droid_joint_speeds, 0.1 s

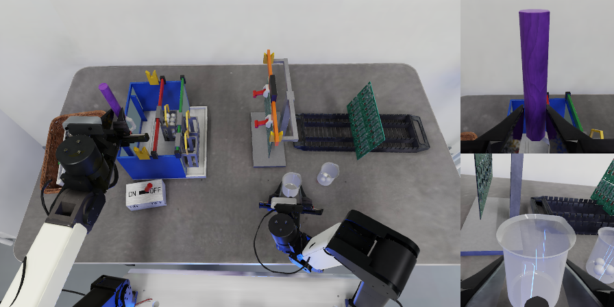R joints 51 106 21 64 59 13, 316 -143 78, 97 -14 -20, -13 -99 9, 48. L joints -7 58 54 -4 -10 -1, 372 286 345, 98 4 -18, 4 -100 0, 18. Camera -7 5 870, 47 4 -88, 4 -100 -2

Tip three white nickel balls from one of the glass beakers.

[-0.04, 0.18, -0.07, 0.26, -0.02, 0.10, 0.96, 0.00, 0.00, 0.00, 0.00, 0.00, 0.00, 1.00]
